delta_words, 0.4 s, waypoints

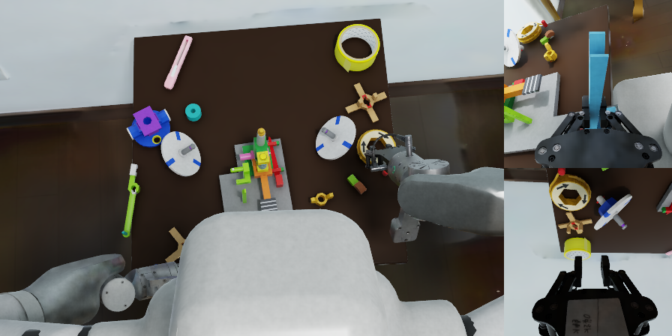R 239 1099 356, -7 87 49, -99 0 -14, 22. L -19 1223 169, 90 37 25, 12 34 -93, 10. Camera 1291, 0 96 28, 100 0 0

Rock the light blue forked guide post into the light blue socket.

R left 1 tipaway 0 close 1 L down 2 near 2 tipnear 3 tipright 1 close 10
